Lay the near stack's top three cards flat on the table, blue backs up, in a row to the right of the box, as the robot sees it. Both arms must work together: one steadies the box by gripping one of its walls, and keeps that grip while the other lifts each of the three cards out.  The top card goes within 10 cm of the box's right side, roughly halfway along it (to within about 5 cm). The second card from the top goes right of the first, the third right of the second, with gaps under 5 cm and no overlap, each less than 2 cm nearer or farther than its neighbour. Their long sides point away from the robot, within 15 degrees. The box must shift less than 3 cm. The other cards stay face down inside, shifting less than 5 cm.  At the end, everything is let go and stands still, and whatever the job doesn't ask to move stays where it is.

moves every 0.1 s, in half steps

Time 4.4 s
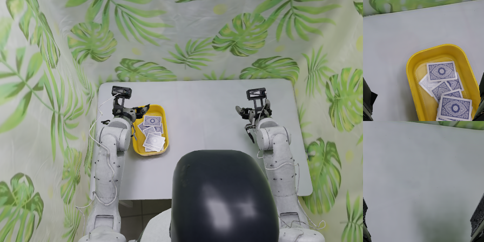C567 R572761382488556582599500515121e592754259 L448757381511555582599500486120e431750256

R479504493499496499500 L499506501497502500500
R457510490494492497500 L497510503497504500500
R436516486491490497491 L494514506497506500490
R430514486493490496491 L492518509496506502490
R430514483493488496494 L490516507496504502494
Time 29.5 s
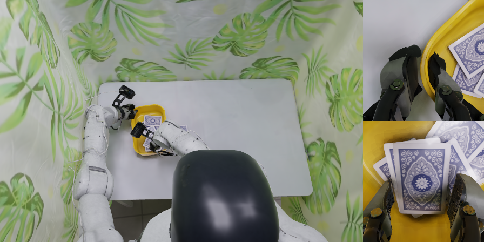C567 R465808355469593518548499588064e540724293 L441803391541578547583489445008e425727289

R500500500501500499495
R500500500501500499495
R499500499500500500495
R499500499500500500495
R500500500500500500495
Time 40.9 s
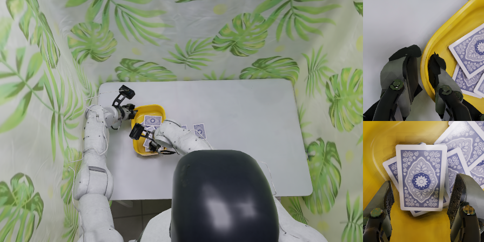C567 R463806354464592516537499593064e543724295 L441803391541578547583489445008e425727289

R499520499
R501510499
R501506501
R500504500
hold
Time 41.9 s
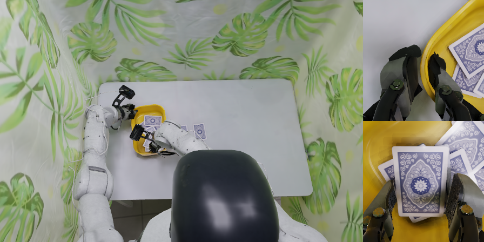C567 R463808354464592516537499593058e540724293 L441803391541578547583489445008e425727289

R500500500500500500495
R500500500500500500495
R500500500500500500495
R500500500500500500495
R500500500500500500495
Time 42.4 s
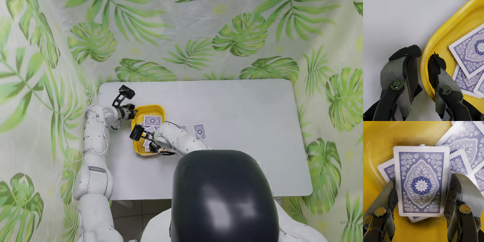C567 R463808354464592516537499593055e540724293 L441803391541578547583489445008e425727289

R500500500500500500508
R500498500
hold
hold
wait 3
R501490501
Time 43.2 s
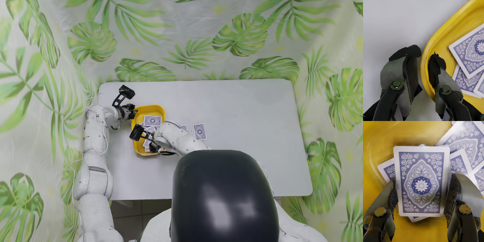C567 R463808354464592516537499593055e541724294 L441803391541578547583489445008e425727289

R500482503
R496458504502500504500
R494438506503500506500
R494438506503500506500
R496446504
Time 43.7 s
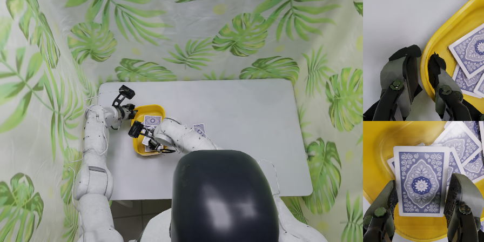C567 R463797354462591516537499593055e548725297 L441803391541578547583489445008e425727289

R497468503
R499486504
R500496503
R500498503
R499496501
R499496501
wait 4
R510498504501508501500
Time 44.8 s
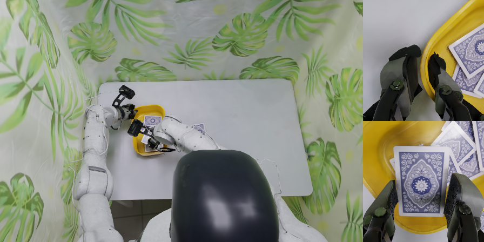C567 R463794355462591518539498592055e550725298 L441803391541578547583489445008e425727289

R521494507499518501500
R538496506497528500500
R548492507497534500500
R558496509497532500500
R567500511497528500500
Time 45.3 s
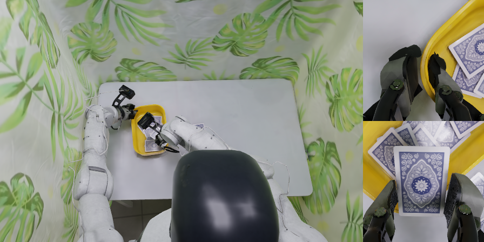C567 R476792358468591526562500578055e560729298 L441803391541578547583489445008e425727289

R557504510497522500500
R557506510499516499500
R562508510500514500500
R572510514500516500500
R550510509497510500500
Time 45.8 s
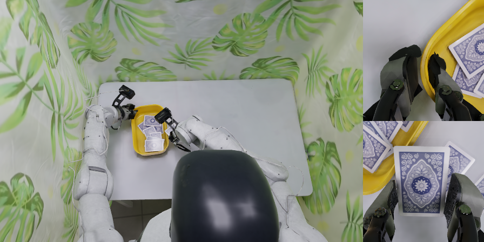C567 R492793362472591530573500568055e572732297 L441803391541578547583489445008e425727289

R548508507497508500500
R558508509497512500500
R575512514499516499500
R548508507500510500500
R547508506500510500500
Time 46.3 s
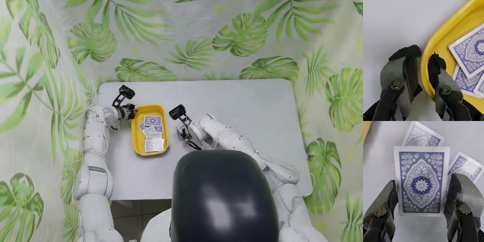C567 R506794365475592532580501560055e581733295 L441803391541578547583489445008e425727289

R557508510497514500500
R574512515497516500500
R550508509500510500500
R548508507499510499500
R558508509497512500500
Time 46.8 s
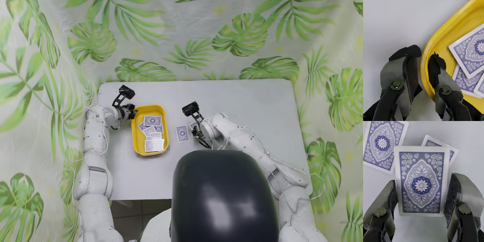C567 R520795368479592533586501551055e589734293 L441803391541578547583489445008e425727289

R575512514499516499500
R550510509500512500500
R545514508499514501500
R557520510497518500500
R567524511499520499500
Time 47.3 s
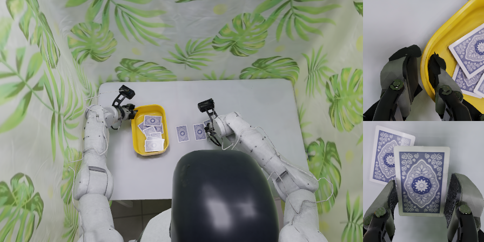C567 R534798371483592535592502540055e595734290 L441803391541578547583489445008e425727289

R544518506499514499500
R523528500497516500500
R511536500497520500500
R510540496497518500500
R507532498497514500500
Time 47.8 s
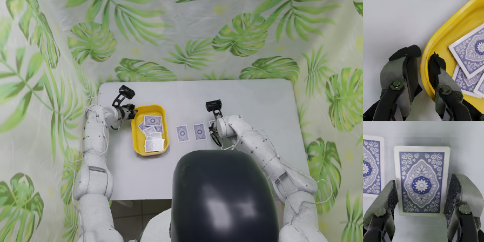C567 R541805373490593536597502523055e594736288 L441803391541578547583489445008e425727289

R506520497499508499500
R500516497500504500500
R497518497500504500500
R498520496497506500500
R498516496497506500500
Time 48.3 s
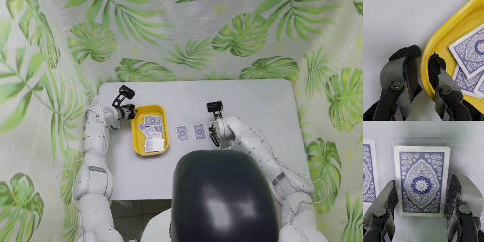C567 R542808373492593536598502518055e592737288 L441803391541578547583489445008e425727289

R500516497
R500518497
R498516496
R498510496500500500514
R497506497500500500509
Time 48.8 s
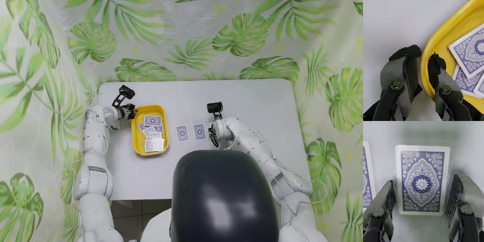C567 R542811373492593536599502516062e591738288 L441803391541578547583489445008e425727289

R498504496
R500502497
hold
R500504497
hold
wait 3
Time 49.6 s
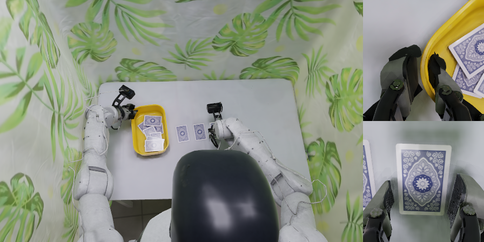C567 R541811372492593536599502517064e592738287 L441803391541578547583489445008e425727289

R500490500 L500500500500500500514
R500478500503500500500 L500500500500500500511
R500456500510500501500 L500500500500500500525
R500444500516498504500 L500500500500500500518
R498438496518498504500 L500482500500500500511
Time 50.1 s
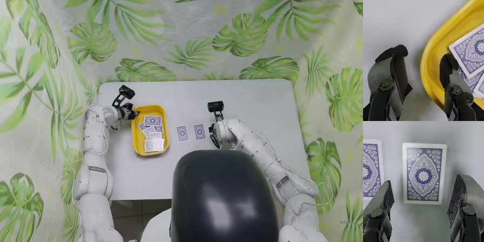C567 R542802372491590543599502517064e596738286 L441803391541578547583489445034e425727288

R500436494520500502500 L500466500
R497432494518500504500 L500446500
R500432494518500504500 L500438494
R501434496520500502500 L497428486
R500438494518498504500e519508474 L494424477
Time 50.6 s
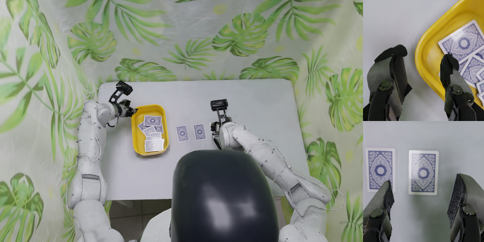C567 R542785371489581558599501517064e605737281 L441789389541578546583489445035e420730283

R498452496514498503500e511512477 L494442480
R498468496510500504500 L495460487
R500486497 L498482493
R501496499 L499492499
hold
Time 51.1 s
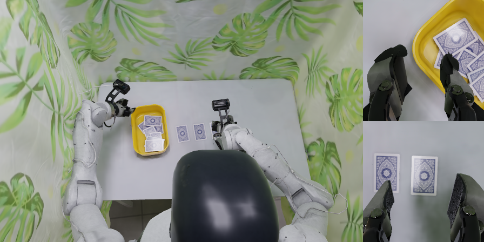C567 R542780370488577563598502517064e606738278 L440782386541578547583490445035e416731279

hold
hold
hold
hold
hold
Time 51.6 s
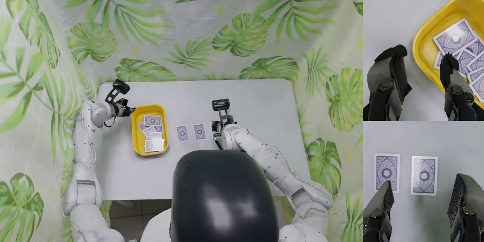C567 R542779370488577563598502517064e606738278 L440782386541578547583490445035e416731279

hold
hold
hold
hold
hold
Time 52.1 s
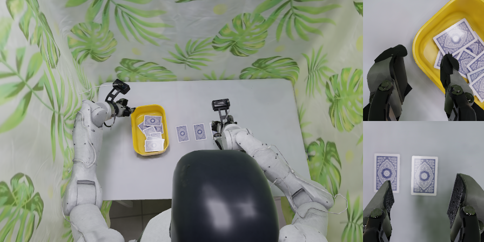C567 R542779370488577563598502517064e606738278 L440782386541578547583490445035e416731279

done
